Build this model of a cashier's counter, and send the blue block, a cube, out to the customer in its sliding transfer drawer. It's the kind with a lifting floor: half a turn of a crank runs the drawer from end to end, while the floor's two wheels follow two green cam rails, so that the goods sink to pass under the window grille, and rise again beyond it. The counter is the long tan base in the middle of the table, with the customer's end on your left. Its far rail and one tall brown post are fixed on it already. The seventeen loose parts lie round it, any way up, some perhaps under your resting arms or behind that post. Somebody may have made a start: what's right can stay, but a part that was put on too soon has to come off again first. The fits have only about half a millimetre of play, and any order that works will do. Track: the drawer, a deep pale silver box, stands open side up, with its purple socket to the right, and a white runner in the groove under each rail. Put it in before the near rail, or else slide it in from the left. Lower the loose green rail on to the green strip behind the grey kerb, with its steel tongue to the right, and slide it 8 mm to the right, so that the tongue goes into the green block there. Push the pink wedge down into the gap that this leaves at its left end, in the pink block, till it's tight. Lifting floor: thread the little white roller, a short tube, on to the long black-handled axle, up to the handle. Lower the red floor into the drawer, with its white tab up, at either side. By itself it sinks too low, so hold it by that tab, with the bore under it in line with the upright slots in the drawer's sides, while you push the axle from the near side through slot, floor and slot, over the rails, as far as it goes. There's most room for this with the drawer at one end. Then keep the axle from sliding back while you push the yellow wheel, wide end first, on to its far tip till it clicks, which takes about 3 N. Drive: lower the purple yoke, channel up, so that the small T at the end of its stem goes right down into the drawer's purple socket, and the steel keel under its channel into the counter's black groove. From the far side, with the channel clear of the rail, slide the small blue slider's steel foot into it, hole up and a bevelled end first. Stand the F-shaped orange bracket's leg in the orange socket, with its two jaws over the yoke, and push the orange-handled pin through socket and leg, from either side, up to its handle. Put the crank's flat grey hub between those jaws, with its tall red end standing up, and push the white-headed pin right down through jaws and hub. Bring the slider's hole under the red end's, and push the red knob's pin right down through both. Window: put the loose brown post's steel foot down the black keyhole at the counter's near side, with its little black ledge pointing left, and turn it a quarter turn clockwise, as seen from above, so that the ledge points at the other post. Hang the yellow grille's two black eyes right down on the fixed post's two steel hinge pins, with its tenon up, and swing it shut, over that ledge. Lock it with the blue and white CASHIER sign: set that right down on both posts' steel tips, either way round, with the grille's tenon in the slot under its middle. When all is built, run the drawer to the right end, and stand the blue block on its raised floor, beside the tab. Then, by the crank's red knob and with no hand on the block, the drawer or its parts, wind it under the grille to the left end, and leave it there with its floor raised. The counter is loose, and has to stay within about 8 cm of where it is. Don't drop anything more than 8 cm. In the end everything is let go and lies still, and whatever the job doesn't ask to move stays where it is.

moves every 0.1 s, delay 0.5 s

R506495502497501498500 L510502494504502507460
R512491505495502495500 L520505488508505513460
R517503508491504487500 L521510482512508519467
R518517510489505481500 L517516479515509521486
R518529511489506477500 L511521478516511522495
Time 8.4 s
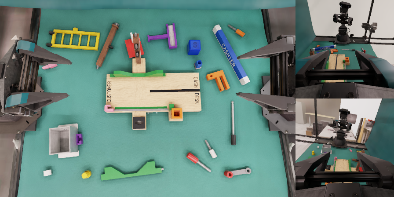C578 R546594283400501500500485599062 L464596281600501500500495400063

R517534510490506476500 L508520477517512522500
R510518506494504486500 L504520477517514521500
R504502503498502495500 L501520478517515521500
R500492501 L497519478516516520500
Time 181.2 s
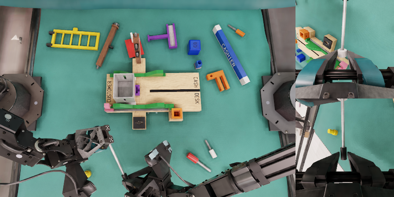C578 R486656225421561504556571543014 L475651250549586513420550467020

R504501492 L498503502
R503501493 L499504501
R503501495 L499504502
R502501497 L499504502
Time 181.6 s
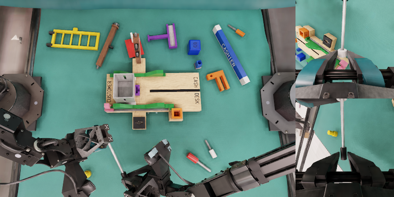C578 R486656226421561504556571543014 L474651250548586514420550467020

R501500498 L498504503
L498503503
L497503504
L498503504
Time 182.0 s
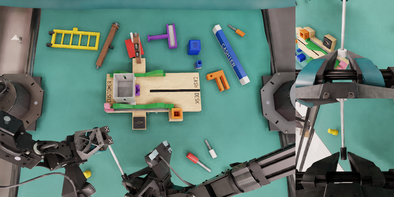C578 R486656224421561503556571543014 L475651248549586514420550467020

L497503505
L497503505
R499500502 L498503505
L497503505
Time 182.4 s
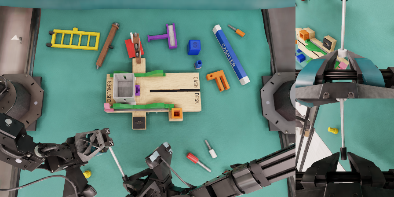C578 R487656224421561503556571543014 L475651248548586514420550467020

L498503504
L498502504
L498503503
L498502503
L498503504
L499502502
L499501502
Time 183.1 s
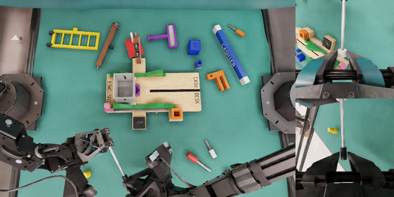C578 R487656224421561503556571543014 L475651248548586515420550467020

L499502503
L499501503
L500501502
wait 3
L503501497
L507502493
L510503489
R500498498 L514501486
L515500482500500499500
R498498501 L516499479
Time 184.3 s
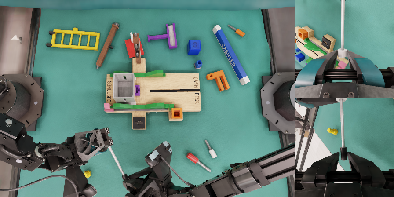C578 R486656224421561503556571543014 L474652248547587515420550467020

R496498505 L516499476501500498500
R496498507 L516499475
R498499503 L516499477501500498500
L515499478
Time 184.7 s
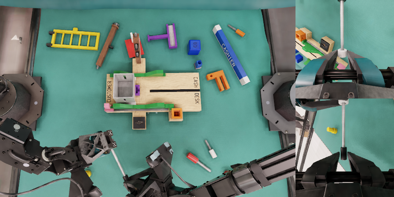C578 R487657223421562503557571542014 L476654247545588516419548466020

L515499478501499498500
L515499478
L510498483501499499500
R500498499 L505498487
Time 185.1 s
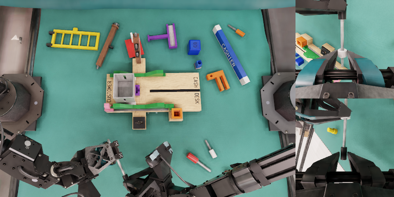C578 R487657224421561503556571543015 L480656240545587518419549466020

L503498492
R501499498 L503497494
R500499498 L503497495
L502497495
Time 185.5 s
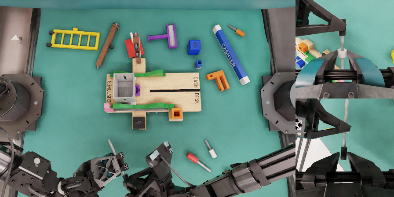C578 R487657224421561503556571543015 L483657234545587520420549466020

L503497496
R500499498 L503497496
L503496496
L502496497
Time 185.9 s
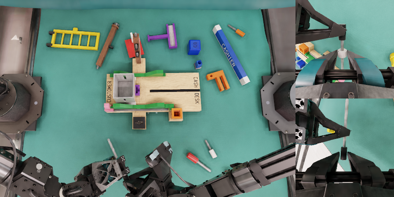C578 R487656224421561503556571543015 L484658232545587521420550466020

L501497498
L501497498
L501497499
R501500498 L501498500
L501498500
hold
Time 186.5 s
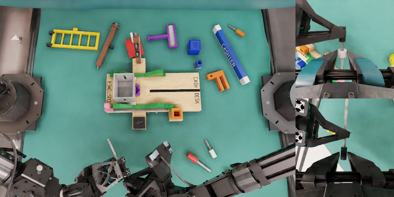C578 R487656224421561503556571543015 L484657232545587521420550466020

hold
hold
hold
L501498500
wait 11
L500500501500500500514
L501500501500500500514
L500496501499499499508
L500494500
L497490498499500499500
L494489498
L490485499
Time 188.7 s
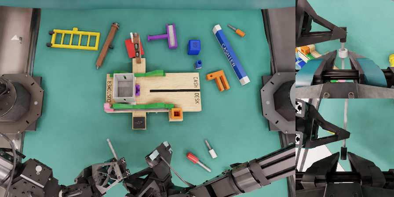C578 R486656224421561503556571543015 L484657231546586520420550466029

L487484502
L485488511497492502500
L485494522493483503500
R495495497499500501490 L487500531490476503500
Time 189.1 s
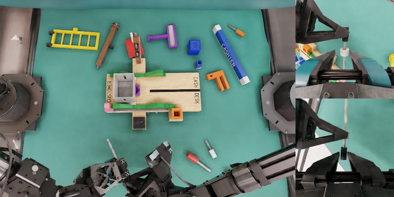C578 R486656224421561503556571543015 L484654231547586519421551465033

R491488494498500503490 L491503537489472503500
R484484506496507503490 L493504538488470502500
R479481519494514502490 L492506536488470502500
R477484536493522500490 L492506534487470502500
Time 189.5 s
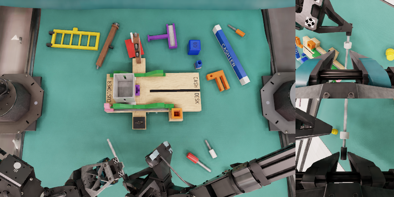C578 R487656224421561503556571543015 L482646231548586518424551459033

R478488549492526498490 L492507533488471503500
R487500552493526495490 L492508533488471502500
R496509549495523492490 L491509531488471502500
R499509529498514494490 L491509530488471502500
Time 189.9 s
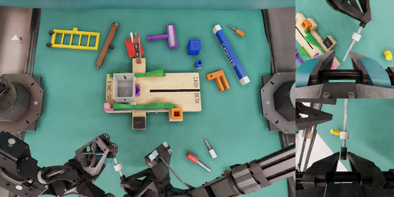C578 R484653224420560505557573538015 L480643241543589519444542429033

R499507512499506497490 L491509529488471502500
R498504500 L491510528488470501500
R497503498 L492510528488470501500
R497503497 L491511527488471501500
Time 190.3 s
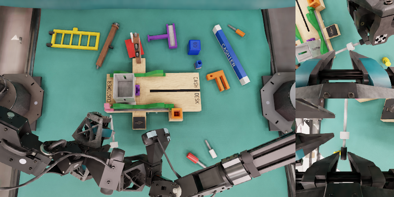C578 R480649240426564522567573512015 L480641252537591517475528407033

R496502499 L491511526488471501500
R497502499 L492511526488471502500
R498502499 L492512525488471502500
L493511524488470501500
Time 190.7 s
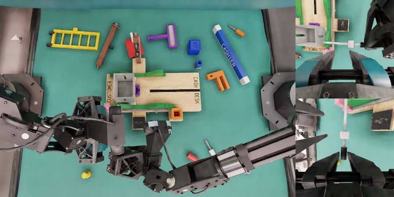C578 R481651246431567528570571505015 L479640261534593515511512401033

L492512523488471501500
L493511523487471501500
L493512523487471501500
L494512523488470501500
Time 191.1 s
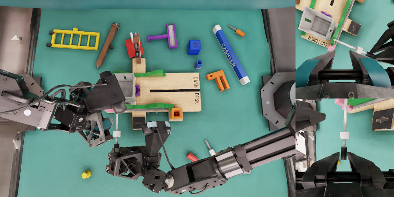C578 R480651246431567528570571505015 L478640270532594512546495412033

L494513523488470501500
L496512522488471501500
L496512522487471501500
L497512522487471500500
